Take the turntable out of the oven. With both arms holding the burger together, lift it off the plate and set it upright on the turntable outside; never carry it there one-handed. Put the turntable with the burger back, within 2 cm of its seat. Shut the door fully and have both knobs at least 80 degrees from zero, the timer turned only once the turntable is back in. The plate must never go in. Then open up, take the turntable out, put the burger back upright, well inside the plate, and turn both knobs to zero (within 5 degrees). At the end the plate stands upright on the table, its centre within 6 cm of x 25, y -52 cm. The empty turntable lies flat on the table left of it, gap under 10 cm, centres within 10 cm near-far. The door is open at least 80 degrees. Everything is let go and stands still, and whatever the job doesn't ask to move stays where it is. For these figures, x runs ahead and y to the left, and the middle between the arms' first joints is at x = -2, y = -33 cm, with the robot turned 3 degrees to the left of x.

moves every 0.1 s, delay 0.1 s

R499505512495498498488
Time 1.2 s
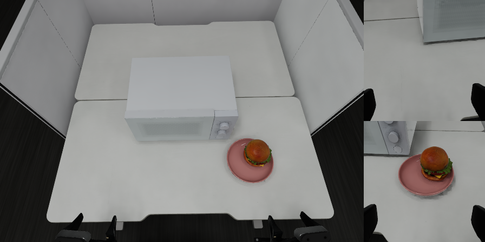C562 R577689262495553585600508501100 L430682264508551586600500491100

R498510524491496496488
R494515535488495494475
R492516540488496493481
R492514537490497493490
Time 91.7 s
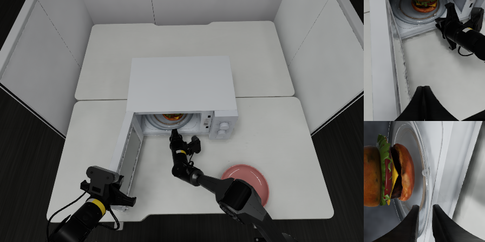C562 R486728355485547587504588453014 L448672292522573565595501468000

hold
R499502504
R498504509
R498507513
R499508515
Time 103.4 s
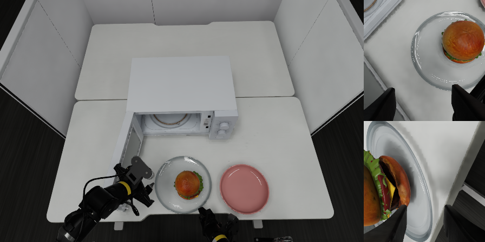C562 R514737271465569564507570429041 L466688296530587539566511426062

R501486517478499509514 L518543504493522505511
R502486519478499508522 L517544504493522505505
R503486521478499508516 L516544504494522504500
R499489514486498506508 L510530502496515502500
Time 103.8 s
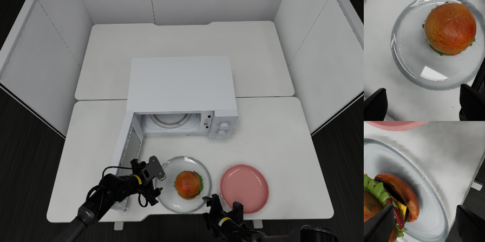C562 R518734278460580545499549413068 L472702298531592524544508410076

R497487516486498505500 L510530502497515501500
R497486522484500505500 L510534502496517501500
R496486519488500504500 L508527501497514501500
R495486519488499503500 L508528501497514500500
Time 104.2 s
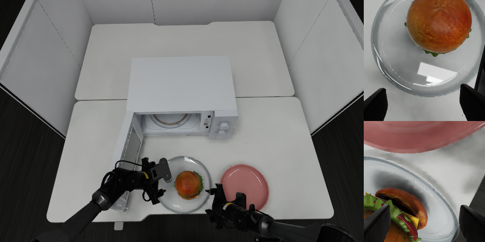C562 R521733284458586529495530405072 L476712299532594513525505403076

R495487520488498502500 L508527502498513500500
R495488522488499502500 L508526503498514500500
R496491519487498501500 L507522503498512499500
R496493517488498500500 L506518503499510499500
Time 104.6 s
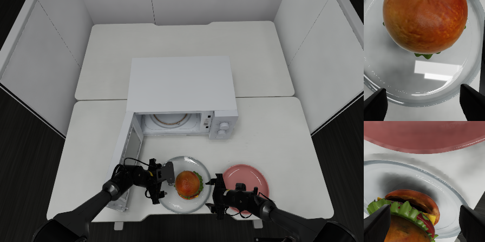C562 R521730290456588516494516401072 L478722299531595504509501400076

R496492517489498500500 L505515503499508498500
R496493514491498500500 L504512503500506498500
R497494511493499500500 L503508503500504498500
R497495510494499500500 L502503503
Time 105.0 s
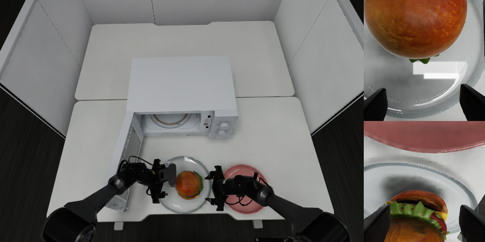C562 R521729295455589505496503400072 L479727299532595499499499400076

R497494511495499500500 L501500502
R496494512494499499500 L501499502
R496494513494499499500 L500499502
R497494511495499499500 L500499502
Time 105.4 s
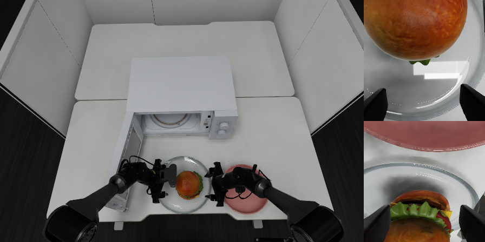C562 R520729297455589497497496400072 L479728299532595499497499400076

R498495508
R498495506
R498496505
R498496505
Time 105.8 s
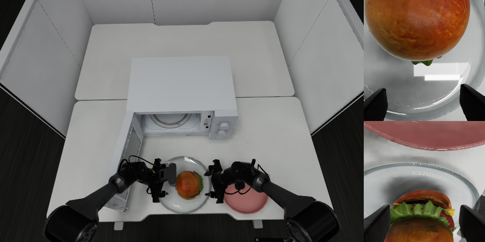C562 R520729299456590493498491400072 L479728300533594499498500400076

R497496505
R497495505
R498496504
R499498502
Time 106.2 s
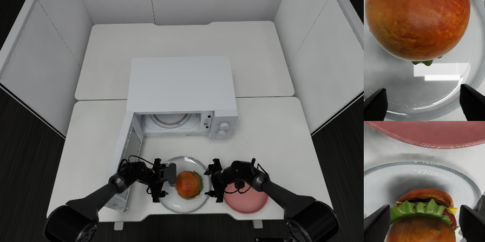C562 R520728300456590494498492400072 L479728300533594499498500400076

hold
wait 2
R495509500 L506510500500500497500
R491519500 L511520500500500495500
R486524501 L517525500500500493500
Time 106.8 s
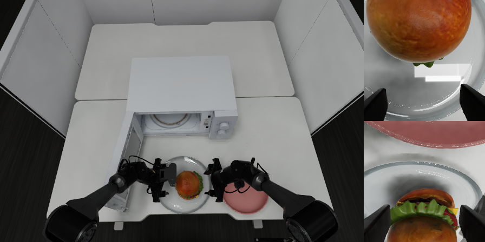C562 R520729300457590493498491400072 L480729300535594500498500400076

R481524501 L519526499499500493500
R478516500 L522518499499500496500
R477509501 L524511497
R479501502 L521503496499501499500
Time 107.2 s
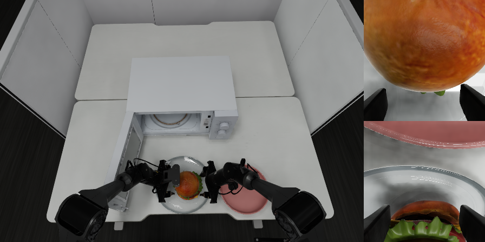C562 R515736300457590492498491400072 L486736301540591500499501400076

R483497501501501502500 L518498498500501498500
R487496499501500503500 L514495501
R487494498501499503500 L515493501501500497500
R487489499502499504500 L515489502501500497500
